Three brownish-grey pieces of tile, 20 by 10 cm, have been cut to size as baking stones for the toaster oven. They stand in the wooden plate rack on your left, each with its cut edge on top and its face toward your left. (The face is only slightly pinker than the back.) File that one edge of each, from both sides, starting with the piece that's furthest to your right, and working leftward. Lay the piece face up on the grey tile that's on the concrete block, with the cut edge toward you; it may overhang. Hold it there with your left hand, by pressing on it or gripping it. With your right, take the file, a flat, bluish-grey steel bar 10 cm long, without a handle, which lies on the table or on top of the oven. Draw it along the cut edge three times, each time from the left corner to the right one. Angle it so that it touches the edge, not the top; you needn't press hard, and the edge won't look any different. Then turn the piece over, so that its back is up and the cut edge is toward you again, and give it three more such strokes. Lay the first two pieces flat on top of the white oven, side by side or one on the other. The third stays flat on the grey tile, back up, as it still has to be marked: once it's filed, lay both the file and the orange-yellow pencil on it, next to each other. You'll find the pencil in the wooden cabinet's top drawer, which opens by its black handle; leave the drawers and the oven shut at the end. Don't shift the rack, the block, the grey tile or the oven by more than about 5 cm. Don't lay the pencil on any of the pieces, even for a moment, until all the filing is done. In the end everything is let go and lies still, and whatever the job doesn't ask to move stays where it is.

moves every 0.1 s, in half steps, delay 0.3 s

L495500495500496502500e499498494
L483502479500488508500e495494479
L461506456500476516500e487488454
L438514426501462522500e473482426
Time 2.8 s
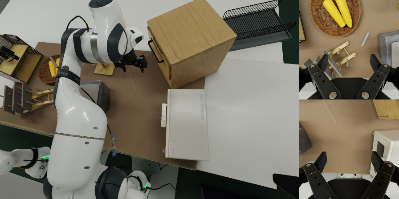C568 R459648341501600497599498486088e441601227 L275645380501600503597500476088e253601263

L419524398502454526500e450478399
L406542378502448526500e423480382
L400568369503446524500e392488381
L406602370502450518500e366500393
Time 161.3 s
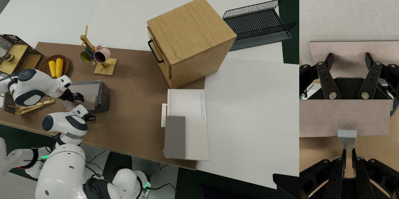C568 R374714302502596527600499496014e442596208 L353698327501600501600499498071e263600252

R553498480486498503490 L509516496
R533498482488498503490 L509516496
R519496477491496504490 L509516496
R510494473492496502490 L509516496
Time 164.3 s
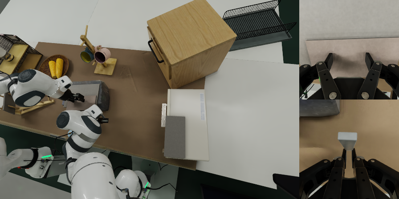C568 R397710294503598517600498495013e464599198 L355696326502600503600498494070e263599251

R515502468460508515490 L484472458543536507500
R499500480468504512490 L482478459543534507500
R491500488473502508490 L482478459543534508500
R492502492477502505490 L483476461545534510500
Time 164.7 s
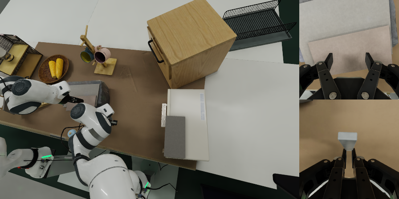C568 R409711288499600499599501487013e471602195 L357691323500598520597505475070e259598248

R493504496477502505490 L485474460546532512500
R495504497477502505490 L485472462546532512500
R498504499477502505490 L488472464544530514500
R498504500476502503490 L486472466545528516500
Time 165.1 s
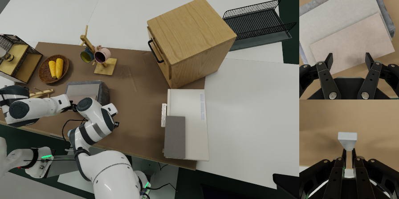C568 R410711283495599487599503483013e472603196 L357690318500592539589518459070e253597244

R498506500476504503490 L487474470545526518500
R496506501478504503490 L485474473546526520500
R496508501478504503490 L482474475548524522500
R498512500478502503490 L480472478549522524500
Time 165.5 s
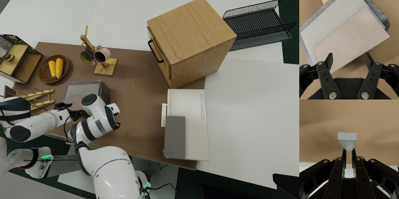C568 R410712280493597477598503480013e471602199 L358690312500583556578535448070e251597241

R498514500478502503490 L479474480551520523500
R499516502478504503490 L482474484551520525500
R499516504480504503490 L485478487551518525500
R500518508482502502490 L489482490551518525500
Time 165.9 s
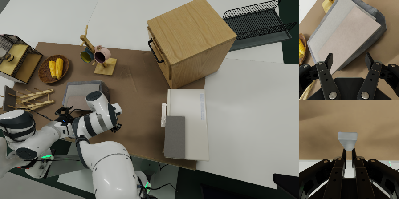C568 R411713278491594468597502477013e469601202 L359690308501570571563555445070e251597239

R499522513488500501490 L494486491551516525500
R497526515492500502490 L496490493551516527500
R495528515494500501490 L499494494551514527500
R494530518e433486532 L501496496551514527500
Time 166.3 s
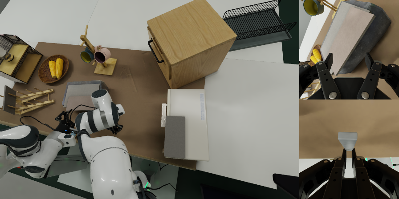C568 R412716275489591460597500474013e465600206 L357691304501554584546574451070e253597237

R493528522e437488529 L503498497551514527500
R494528526 L507498496551512527500
R496528528 L510498498551510527500
R496528528 L511498495551510527500
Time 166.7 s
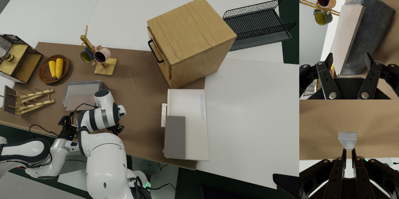C568 R412720274489589456597499474013e461599208 L356695303501536593527590465070e261598238

R494526526 L515494511549508524500
R493526524 L518490525544506521500
R493524524 L522480540533504509500
R493522522 L523472546523504501500
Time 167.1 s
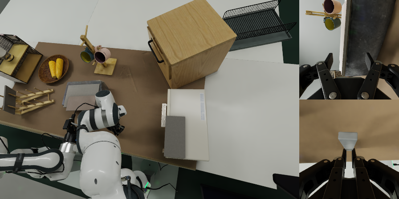C568 R412722274490589455597498474013e456598210 L355700302500517599507598483070e273601239

R493520522 L523464548515502494500
R493516522 L521456536512502491500
R492516520 L521456530510502489500
R492514520 L522460526510504489500
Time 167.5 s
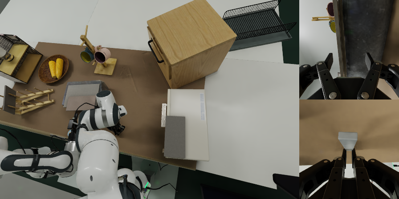C568 R412724275490589455597498474013e454598211 L354703307501505600496600495070e282604241

R492514520 L522462526508506492500
R496514517 L520466526508506492500
R499510513 L521468528506504492500
R500506508 L521470528506504492500
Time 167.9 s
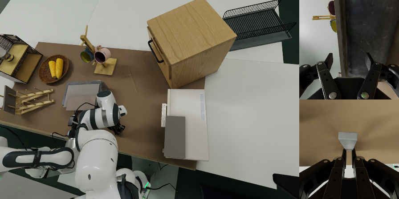C568 R412725275489589456597499474013e453598212 L355702311500504600497600496070e282604242

R499504506 L522472524506506492500
R499504506 L524472517506506492500
R499504506 L523472511506506492500
R499504506 L525472509504506491500
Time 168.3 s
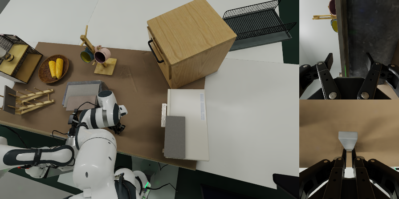C568 R411726276488589456597501474014e451597213 L354701314500503600497600497070e282604243

R499504506 L524472507504506491500
R499504506 L522472507506506490500
R499504506 L518474506504504493500
R499504506 L509482504503502493500
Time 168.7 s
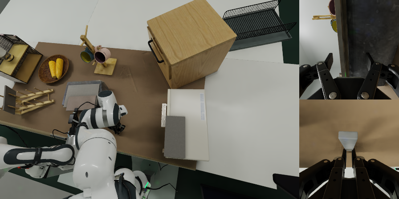C568 R411726276488589456597501474014e451597213 L355701315501502600497600498070e282605243

R499504506 L502486501
R499504506 L498492500
R499504506 L496494499
R499504506 L496496499
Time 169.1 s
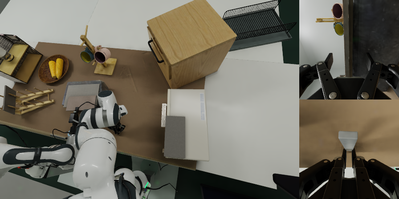C568 R411726276488589456597501474014e451597213 L358699315502501600499600499070e282604243

R499504506 L494498499
R499504506 L494498499
R499504506 L494500499
R499504506 L494500499
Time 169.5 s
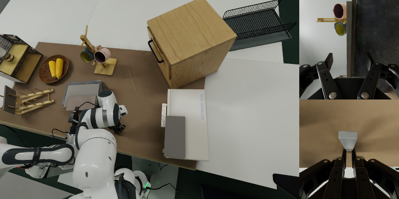C568 R411726276488589456597501474013e451597213 L358698316502501600501600499070e282604243

R499504506 L496502499
R499504506
R499504506
R499504506
R499504506
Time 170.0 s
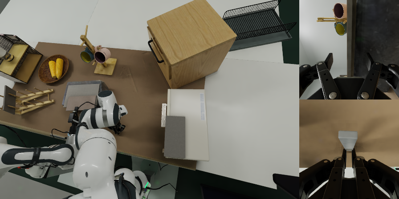C568 R411726276488589456597501474013e451597213 L357698316502501600500600499070e281604243

R499504506
R499504506500500498521 L500498498500500500460
R499504506500500498521 L500498498500500500460
R499504506500500498521 L500498498500500500460
R501502506501498498512 L500500498500500500460
